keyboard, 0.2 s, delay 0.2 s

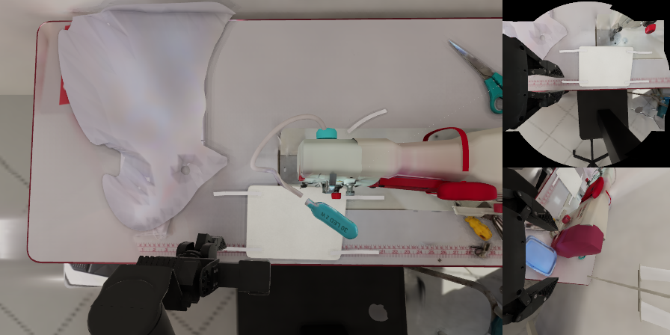R 635 646 -43, -31 59 74, 93 2 37, 108. L -84 760 -116, 16 99 -3, -3 -3 -100, 35. Camera 850, -3 100 7, 100 3 0

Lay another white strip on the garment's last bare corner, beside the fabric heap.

L> a6 r10 s1 z40
